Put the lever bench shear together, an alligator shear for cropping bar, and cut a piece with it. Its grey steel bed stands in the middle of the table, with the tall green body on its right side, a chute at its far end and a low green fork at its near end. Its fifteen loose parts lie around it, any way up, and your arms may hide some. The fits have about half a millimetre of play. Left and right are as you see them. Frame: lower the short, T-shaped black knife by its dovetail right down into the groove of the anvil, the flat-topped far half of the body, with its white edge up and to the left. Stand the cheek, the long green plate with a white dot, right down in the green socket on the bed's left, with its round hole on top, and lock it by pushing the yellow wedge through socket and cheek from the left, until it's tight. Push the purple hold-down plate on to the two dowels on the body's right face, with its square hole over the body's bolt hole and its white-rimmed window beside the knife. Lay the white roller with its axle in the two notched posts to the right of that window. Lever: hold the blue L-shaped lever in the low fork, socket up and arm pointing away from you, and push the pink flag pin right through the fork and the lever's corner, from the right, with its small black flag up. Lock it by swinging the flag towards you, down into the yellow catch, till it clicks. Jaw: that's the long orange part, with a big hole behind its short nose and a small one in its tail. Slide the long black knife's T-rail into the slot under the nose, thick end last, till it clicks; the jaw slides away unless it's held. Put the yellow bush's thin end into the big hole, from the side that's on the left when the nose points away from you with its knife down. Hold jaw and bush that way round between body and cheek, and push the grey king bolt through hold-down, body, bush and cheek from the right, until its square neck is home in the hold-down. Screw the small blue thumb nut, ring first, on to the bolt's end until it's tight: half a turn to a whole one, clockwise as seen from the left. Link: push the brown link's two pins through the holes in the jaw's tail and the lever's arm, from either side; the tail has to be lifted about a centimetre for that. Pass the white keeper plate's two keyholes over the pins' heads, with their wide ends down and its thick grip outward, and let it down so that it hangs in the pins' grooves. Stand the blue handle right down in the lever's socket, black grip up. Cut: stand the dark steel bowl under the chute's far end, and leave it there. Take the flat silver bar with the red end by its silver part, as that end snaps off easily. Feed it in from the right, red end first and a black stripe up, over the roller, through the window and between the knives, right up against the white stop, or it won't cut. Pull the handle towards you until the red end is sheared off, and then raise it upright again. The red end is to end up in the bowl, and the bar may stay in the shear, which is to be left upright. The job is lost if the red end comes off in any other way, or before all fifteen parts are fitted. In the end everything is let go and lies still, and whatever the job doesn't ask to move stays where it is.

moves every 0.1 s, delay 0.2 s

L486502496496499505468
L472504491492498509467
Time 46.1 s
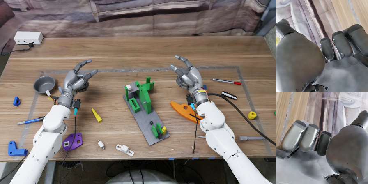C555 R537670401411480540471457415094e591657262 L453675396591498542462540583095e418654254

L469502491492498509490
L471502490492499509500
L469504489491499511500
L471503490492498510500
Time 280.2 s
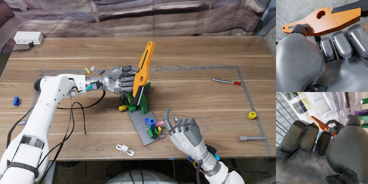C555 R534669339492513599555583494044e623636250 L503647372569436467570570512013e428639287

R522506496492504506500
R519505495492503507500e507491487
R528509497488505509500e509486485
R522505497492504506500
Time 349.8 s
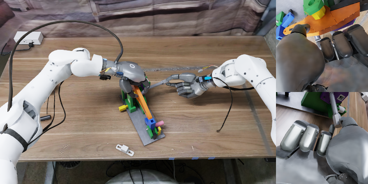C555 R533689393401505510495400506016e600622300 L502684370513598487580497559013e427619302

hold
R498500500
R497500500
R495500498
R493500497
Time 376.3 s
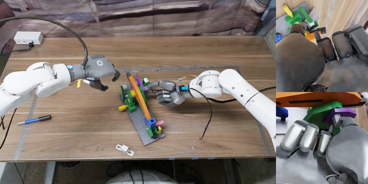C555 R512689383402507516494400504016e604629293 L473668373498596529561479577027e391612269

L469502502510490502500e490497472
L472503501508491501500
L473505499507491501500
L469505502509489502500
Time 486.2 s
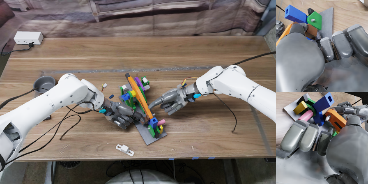C555 R515690359419517443502405468044e607619297 L506700348584518449488598515025e413624290

R503470495509492499500
R500471493510490499500
R501470490512488497500
R500468489514487497500
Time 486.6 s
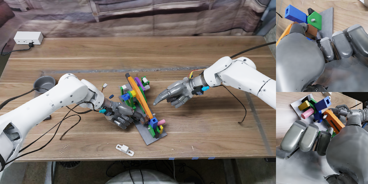C555 R520681359425525439504409458044e611613296 L506700348584518449488598515025e413624290

R498470489514486498500
R498474488513486498500
R498476488513487497500
R497479488514487497500
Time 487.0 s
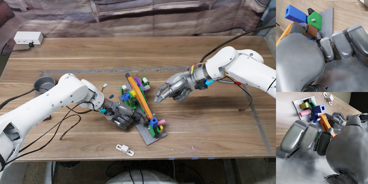C555 R520670355438540432510419443044e616608294 L506700348584518449488598515025e413624290

R496481488514486498500
R495484488513486498500
R495486488513487497500
R494488487513487497500
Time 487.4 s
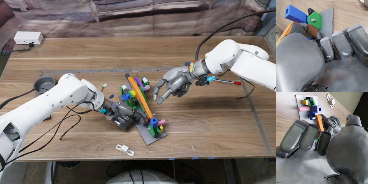C555 R519663350453555431520431431044e619603293 L506700348584518449488598515025e413624290

R493490487513487497500
R492494487513487497500
R492496488514487498500
R491499488514486498500
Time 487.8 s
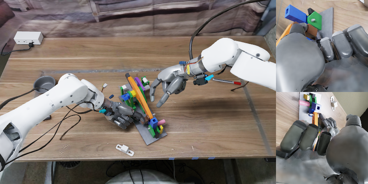C555 R517659346467569436531444423044e620601292 L506700348584518449488598515025e413624290

R490501487513487497500
R488503487513487497500
R487505486513486497500
R487509486513486497500
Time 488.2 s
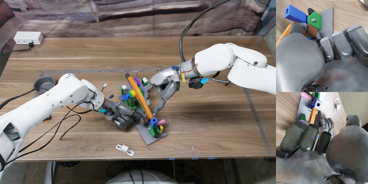C555 R514659341481582446544459420044e621601291 L506700348584518449488598515025e413624290

R486511486513487498500
R485514486512487498500
R484517484512487497500
R483520484512487497500
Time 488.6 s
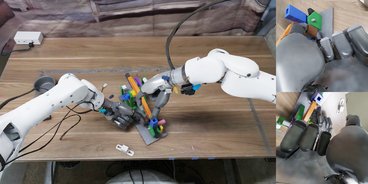C555 R510662338491591460556471422044e620601292 L506700348584518449488598515025e413624290

R482521483512486498500
R482525484512486497500
R482527484512487497500
R480529483511487498500
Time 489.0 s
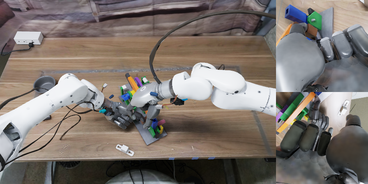C555 R503670333500597477569484430044e618605294 L506700348584518449488598515025e413624290

R480531483511487498500
R488521487506492498500
R489521488505493498500
R487525492509492498500
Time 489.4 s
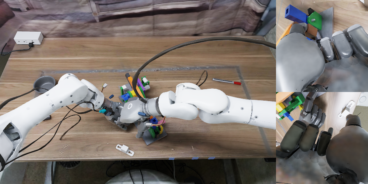C555 R495681327506600498582494443044e613611296 L506700348584518449488598515025e413624290

R486527488507492498500
R491524490504495498500
R494520495503496499500
R496518497502497499500
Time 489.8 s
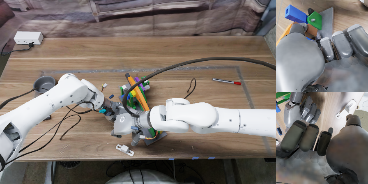C555 R491689324507599508587498450044e609615297 L506700348584518449488598515025e413624290

R497515497
R498512498501499500500
R498510499502499500500
R499509499
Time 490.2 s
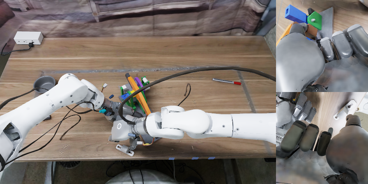C555 R488696323508599513589499454044e606619298 L506700348584518449488598515025e413624290

R498508498501499499500
R499508499
R498507499501499500500
R500505500
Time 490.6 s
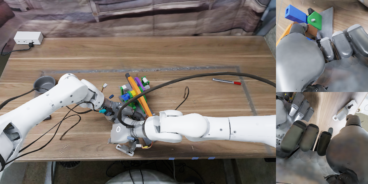C555 R487699322508599515590500456044e605620297 L506700348584518449488598515025e413624290

R500502500
hold
hold
hold
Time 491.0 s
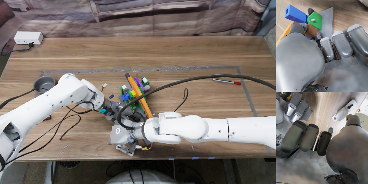C555 R487701322507598516590500457044e605621297 L506700348584518449488598515025e413624290

R500508500
R500515500500501500500
R500513499
R501511499
R500509501
R501510501
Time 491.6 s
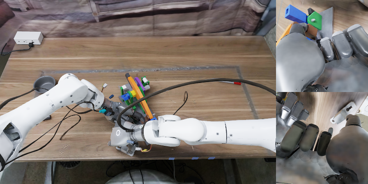C555 R487705322508598516590500456044e604623297 L506700348584518449488598515025e413624290

R501509501
R501507500
R501506500
R500507500
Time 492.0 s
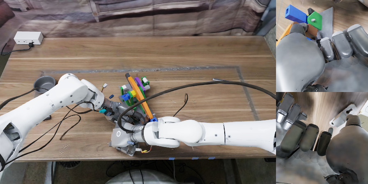C555 R487708323508598516590500456044e603624297 L506700348584518449488598515025e413624290

R500507500
R500504499499500500460
R500501500499500500460
R500500501500500500482
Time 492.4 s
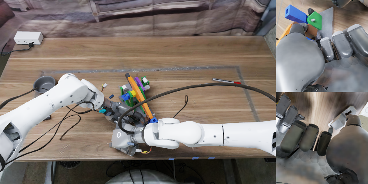C555 R487711323508598516590500456033e603625296 L506700348584518449488598515025e413624290

R500500501500500500482
R500500500500500500482
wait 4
R508479502498502500490
R515458503496504500490
R525449512494507501490
